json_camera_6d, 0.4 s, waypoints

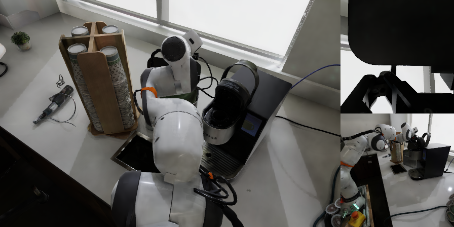R 53 -248 942, 13 -20 97, -99 -13 11, 66. Camera 866, 0 -66 -75
{"arm": {"position": [0.053, -0.248, 0.942], "rotation": [-0.101, 0.973, 0.209, -0.986, -0.126, 0.107], "gripper": 0.066}}

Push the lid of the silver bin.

{"arm": {"position": [0.050, -0.216, 0.925], "rotation": [-0.108, 0.989, 0.106, -0.988, -0.119, 0.103], "gripper": 0.066}}
